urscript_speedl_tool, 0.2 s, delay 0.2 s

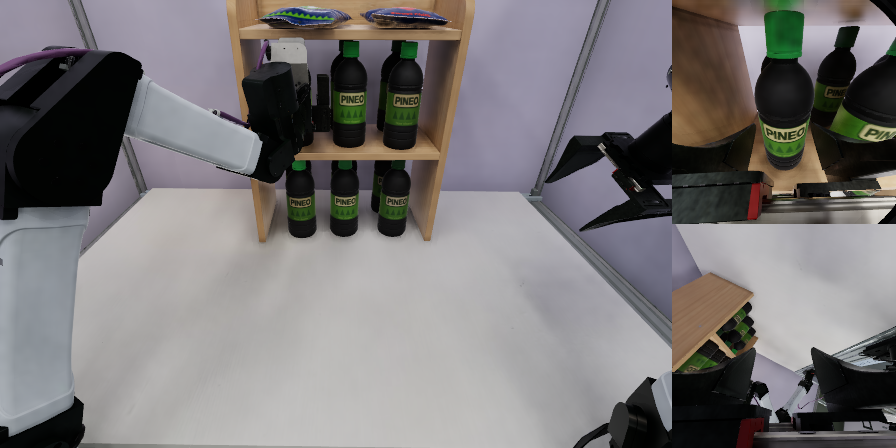R 357 240 441, -21 90 37, 21 41 -89, 87. L -81 168 693, -2 -19 98, 100 -1 2, 87. Camera 459, 0 54 84, 100 -1 0

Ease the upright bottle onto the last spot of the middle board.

speedl(in_tool([0.000, 0.000, 0.000, 0.00, 0.00, 0.00]), a=5) # right
rq_move(0) # right
speedl(in_tool([-0.002, -0.017, -0.090, 0.05, -0.05, 0.03]), a=5) # left
rq_move(0) # left
